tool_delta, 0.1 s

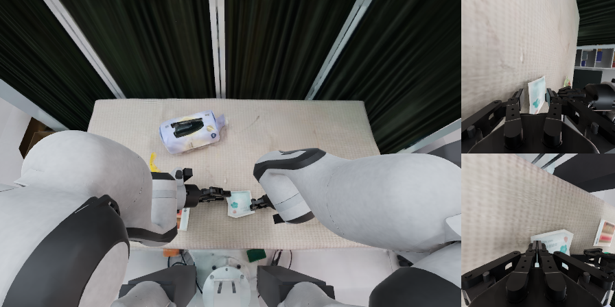R 93 807 133, -49 86 -9, -85 -50 -15, 1. L -21 792 169, 83 54 12, 54 -84 8, 40. Camera 831, 1 92 39, 100 -1 0

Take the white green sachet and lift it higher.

R500500500500500500499 L500506514500501499501
